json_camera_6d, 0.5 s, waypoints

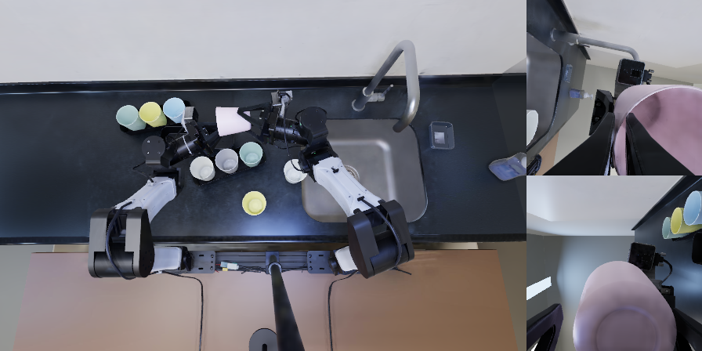R -51 -147 656, -97 -23 9, 3 24 97, 76. L -108 -135 691, 88 -47 4, -13 -34 -93, 10. Camera 875, -2 -23 -97
{"right": {"position": [-0.051, -0.147, 0.656], "rotation": [0.247, -0.943, 0.224, 0.029, 0.239, 0.971], "gripper": 0.076}, "left": {"position": [-0.108, -0.135, 0.691], "rotation": [-0.450, -0.817, 0.361, -0.133, -0.339, -0.931], "gripper": 0.010}}

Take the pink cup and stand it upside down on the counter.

{"right": {"position": [-0.052, -0.146, 0.656], "rotation": [0.246, -0.942, 0.228, 0.025, 0.241, 0.970], "gripper": 0.021}, "left": {"position": [-0.108, -0.135, 0.691], "rotation": [-0.450, -0.818, 0.359, -0.133, -0.337, -0.932], "gripper": 0.026}}
